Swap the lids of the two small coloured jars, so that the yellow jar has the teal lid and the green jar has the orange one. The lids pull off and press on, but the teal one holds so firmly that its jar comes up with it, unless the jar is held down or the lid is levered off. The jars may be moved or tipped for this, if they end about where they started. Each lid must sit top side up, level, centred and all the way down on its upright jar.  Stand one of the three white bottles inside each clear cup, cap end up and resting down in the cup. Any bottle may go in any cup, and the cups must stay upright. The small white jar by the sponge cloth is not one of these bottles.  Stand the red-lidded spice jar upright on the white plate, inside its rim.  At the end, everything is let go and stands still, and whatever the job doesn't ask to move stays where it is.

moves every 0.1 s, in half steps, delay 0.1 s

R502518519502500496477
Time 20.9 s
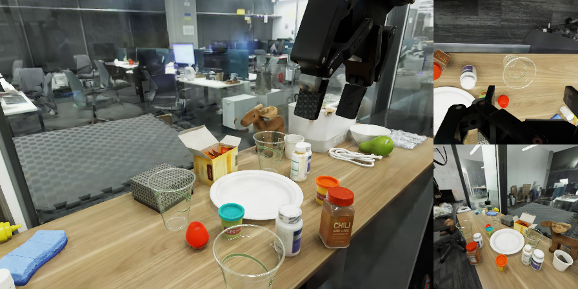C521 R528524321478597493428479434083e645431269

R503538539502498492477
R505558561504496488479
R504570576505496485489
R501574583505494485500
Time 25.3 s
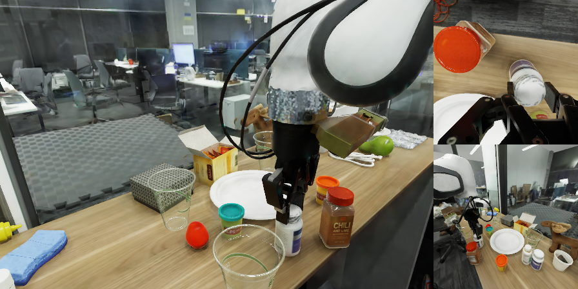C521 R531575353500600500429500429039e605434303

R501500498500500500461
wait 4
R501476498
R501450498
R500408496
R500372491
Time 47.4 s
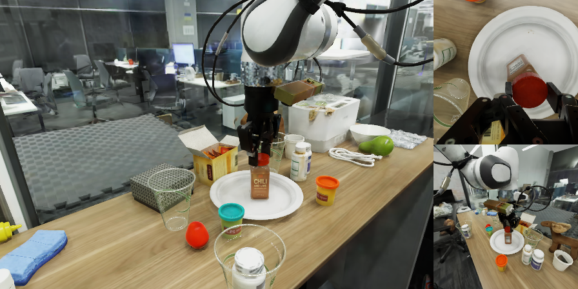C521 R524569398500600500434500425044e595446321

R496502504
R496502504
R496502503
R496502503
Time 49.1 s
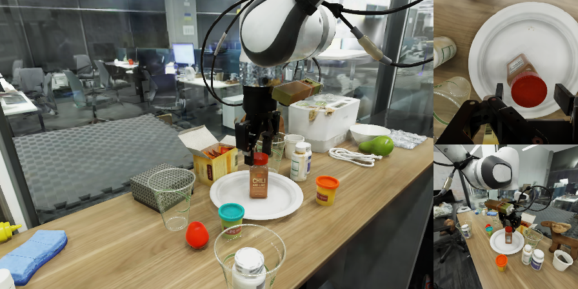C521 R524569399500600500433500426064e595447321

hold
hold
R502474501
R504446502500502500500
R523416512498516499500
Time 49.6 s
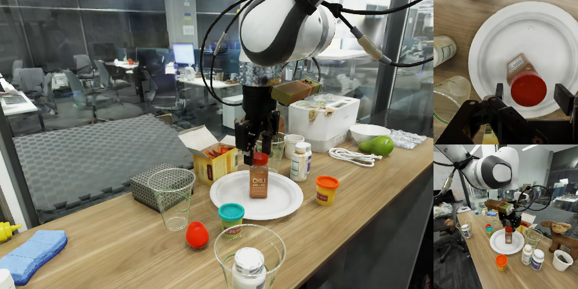C521 R523568399500600501433500426064e595446321

R546392516496528498500
R567404523496540498500
R577426525496548498500
R582460523496552500500
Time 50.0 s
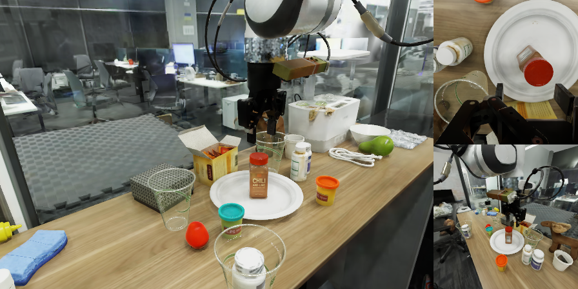C521 R528557405499600502424501435064e598444319

R582484523494552499500
R583498522494552499500
R584502520494552499500
R579502517494550499500
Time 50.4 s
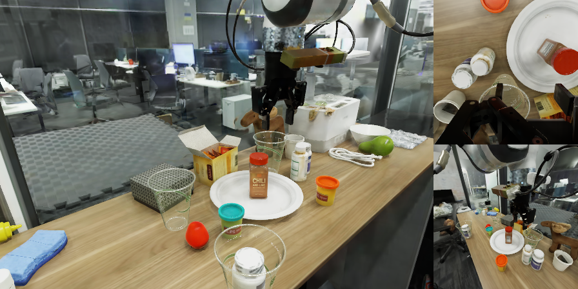C521 R538554412500600503410501457064e601442319

R570500513494546499500
R557498506495538502500
R539498497495526502500
R532498494495522502500
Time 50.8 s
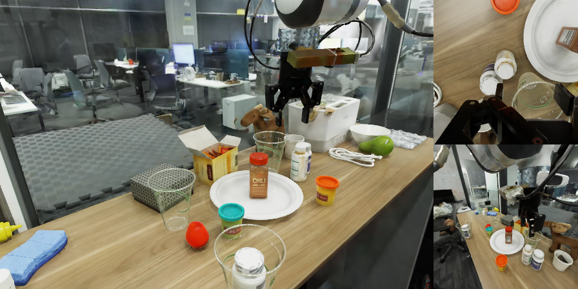C521 R548554417500600502403501478064e603442320

R529498492496520500500
R529498492496518500500
R529500492496516500500
R527500491496514500500
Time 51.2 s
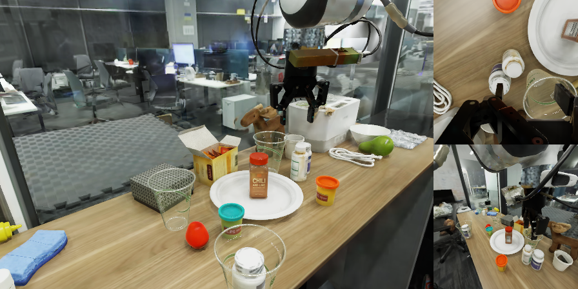C521 R550554419500600502401501486064e603442320

R526500493495514502500
R526500493495514502500
R522500491495512502500
R517500488496508500500
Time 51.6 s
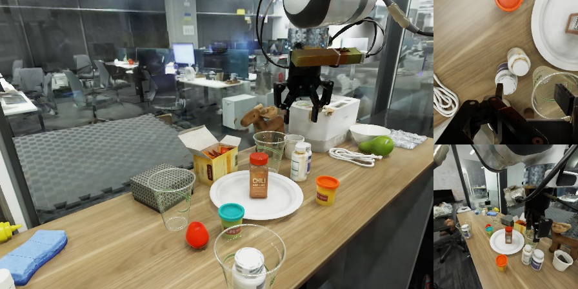C521 R554554420500600502400500493064e604442321

R512500486496506500500
R508500484496504500500
R506500483
R508500484
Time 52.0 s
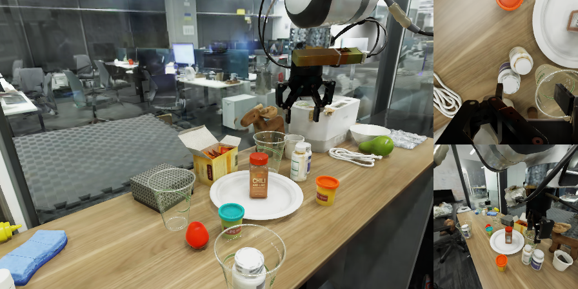C521 R554554421500600502400500495064e604442321

R506500483
R506500483
R508500484
R508500484
R506500483
R506500483
R508500484
R506500483
R506500483
R508500484
R508500484
R506500483
R506500483
R506500483
R506500483
R506500483
R506500483
R505498485
R504496488
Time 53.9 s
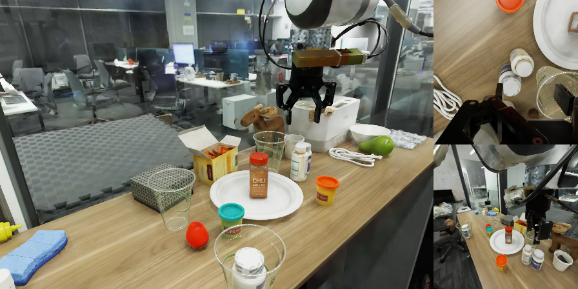C521 R555555420501600501400501496064e604442321

R503494490
R503494490
R502494492
R501510494499500502486
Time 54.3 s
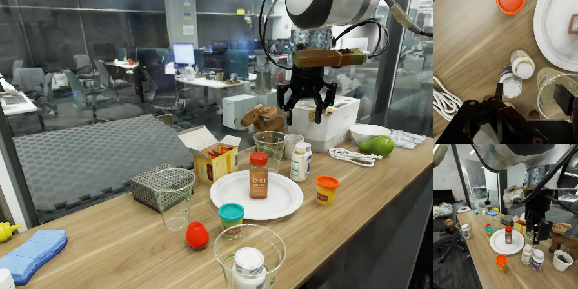C521 R555555420501600501400501496064e604442321

R498526495499500502486
R498546495500500500488
R494558499
R492562507
